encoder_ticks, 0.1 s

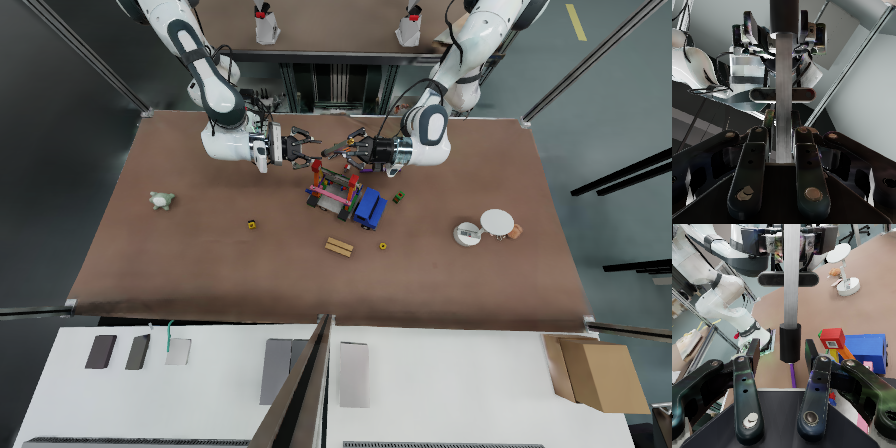R joints 58 -6 -27 -127 85 117 -88, 397 -45 423, -17 94 -28, 87 2 -49, 48. L joints -58 -4 27 -128 -115 115 -77, 441 24 489, 3 -100 7, 88 0 -48, 14. Camera 877 25 1053, -31 0 -95, -2 100 0
2710,1982,1742,602,3013,3381,1047,48,1385,2000,2352,591,739,3352,1170,14

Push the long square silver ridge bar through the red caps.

2718,2001,1753,614,3026,3406,1045,47,1385,2000,2352,591,739,3352,1170,0
